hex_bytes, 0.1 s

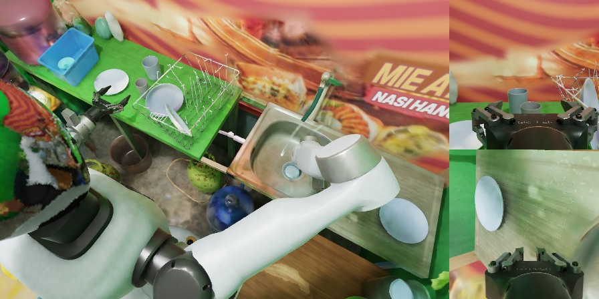R 472 898 332, 71 70 -7, -67 71 20, 21. L -427 791 705, 49 5 87, 87 0 -49, 102. Camera 1224, 0 88 48, 100 0 0

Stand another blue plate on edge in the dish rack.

8E07288BD8C785B7E0C93800800800800800800000
